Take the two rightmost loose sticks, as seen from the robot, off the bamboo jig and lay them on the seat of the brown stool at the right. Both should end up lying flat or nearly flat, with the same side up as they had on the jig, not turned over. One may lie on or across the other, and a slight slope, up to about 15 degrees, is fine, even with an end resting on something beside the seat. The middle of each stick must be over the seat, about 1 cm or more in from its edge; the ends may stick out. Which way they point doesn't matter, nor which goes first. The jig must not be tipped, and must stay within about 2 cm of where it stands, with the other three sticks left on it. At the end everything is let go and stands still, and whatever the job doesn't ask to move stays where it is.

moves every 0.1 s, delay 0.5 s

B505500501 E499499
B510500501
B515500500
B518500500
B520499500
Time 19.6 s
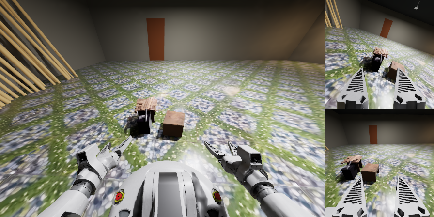C536 R576615327501539592600500499119e552563168 L440613330500537593595470512119e457565167 E500536

B521499500
B521499500
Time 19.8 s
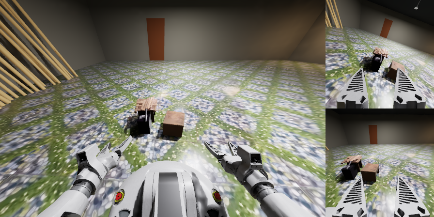C536 R576615327501539592600500499119e552563168 L440613330500537593595470512119e457565168 E500536

B522499500
B522499500
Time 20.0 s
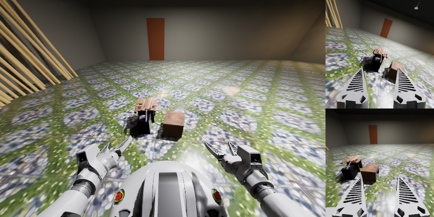C536 R577613325501539592600500498119e552562166 L441611328501537593595470511119e457563166 E500536

B522499500
B522499500
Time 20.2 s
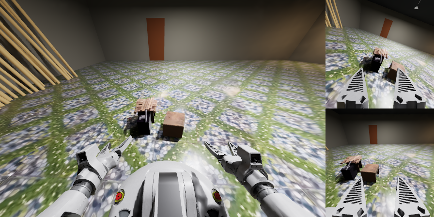C536 R577613325501539592600500498119e552562166 L441611328501537593595470511119e457563166 E500536

B522499500
B521499500
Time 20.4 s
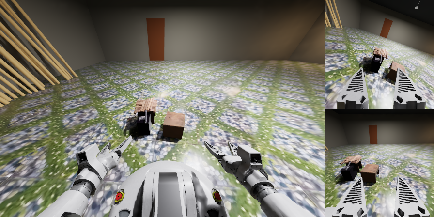C536 R574616327501539592600500499119e549564168 L438614330500537593595470512119e455566168 E500536

B521499500
B521499500
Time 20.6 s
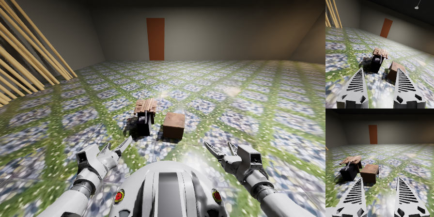C537 R577618325501539592600500499119e553567166 L441616328500537593594470512119e459569165 E500536

B521498500
B522498500
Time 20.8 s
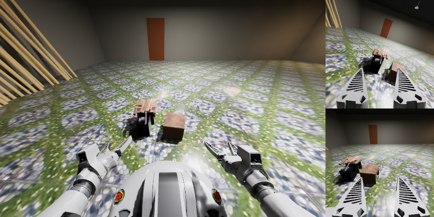C536 R575615327500539592600500500119e551564168 L439613329499537593594470513119e457566167 E500536

B522498500
B522498500
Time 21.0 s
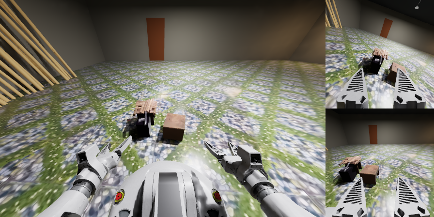C536 R576618328500539592600500500119e552567169 L440616330499537593594470513119e458569168 E500536

B522498500
B522498500
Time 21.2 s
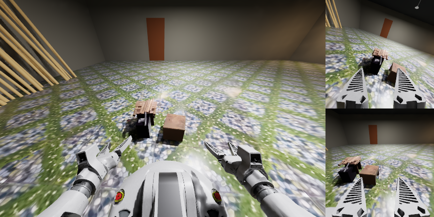C537 R574618327501539592600500499119e549566168 L438616330500537593595470512119e455568168 E500536

B521498500
B521499500
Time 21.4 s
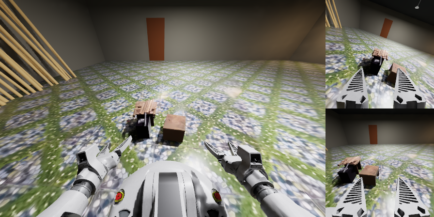C535 R577615330500539592600500500119e553564170 L441613331499537593594470513119e459566169 E500536

B521499500
B521499500
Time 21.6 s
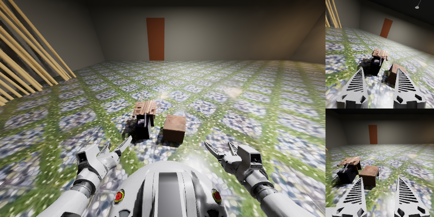C535 R575614327501539592600500499119e551563168 L439612330500537593595470512119e456565168 E500536

B522498500
B522498500
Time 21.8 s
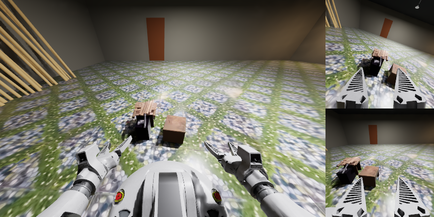C536 R571615329502539592600500498119e545564170 L435613332501537593595470511119e451566170 E500536

B522498500
B522498500
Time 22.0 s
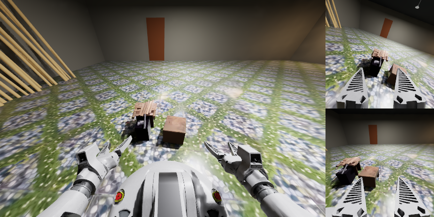C536 R574618326503539592600500497119e547566167 L438616331502537593595470510119e452568168 E500536

B522498500
B521498500
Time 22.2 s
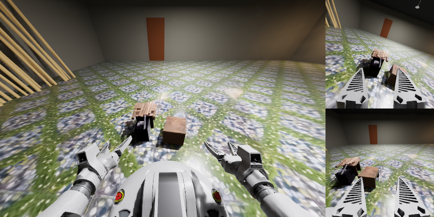C536 R577615328501539592600500499119e551564169 L441613331501537593595470511119e457565169 E500536

B521498500
B521499500
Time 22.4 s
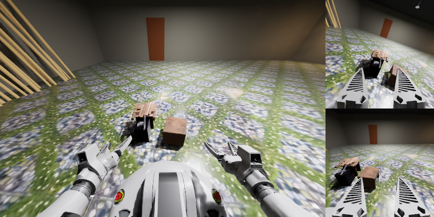C536 R576615327501539592600500499119e551564168 L440613330500537593595470512119e456566168 E500536

B521499500
B522499500
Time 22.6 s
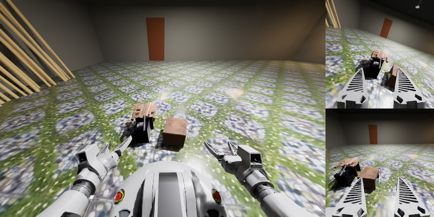C536 R576615327500539592600500500119e552564167 L440613329500537593594470512119e458566167 E500536

B522498500
B522498500
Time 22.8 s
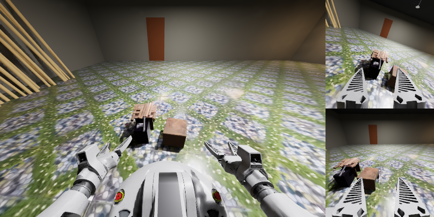C536 R574614328501539592600500499119e550563169 L438612330500537593594470512119e456565168 E500536

B522498500
B522498500
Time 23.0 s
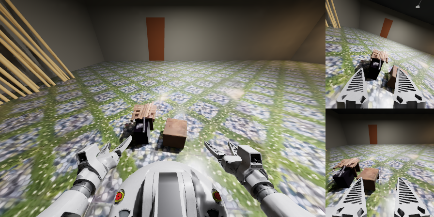C536 R575614325501539592600500499119e551563166 L439612327500537593595470512119e456565165 E500536

B521498500
B521498500
